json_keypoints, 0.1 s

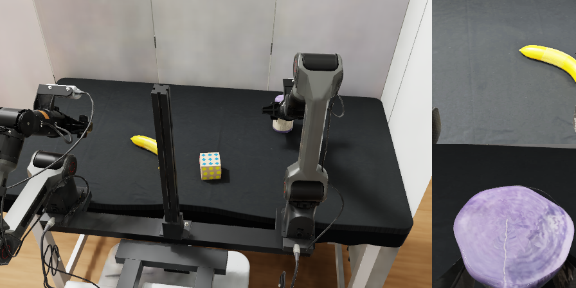R 418 -269 76, 73 8 -67, 11 -99 0, 54. L 91 287 236, 75 -12 -65, -10 -99 6, 100. Camera -767 -181 979, 74 8 -67, 11 -99 0
{"right": {"points": [329.7, -278.7, 156.6, 413.7, -232.1, 75.7, 422.0, -306.0, 75.9]}, "left": {"points": [0.7, 301.2, 313.8, 85.2, 227.5, 240.1, 97.3, 346.5, 232.5]}}

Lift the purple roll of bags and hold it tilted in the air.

{"right": {"points": [330.8, -280.2, 158.9, 418.1, -254.3, 78.9, 421.6, -287.9, 79.0]}}
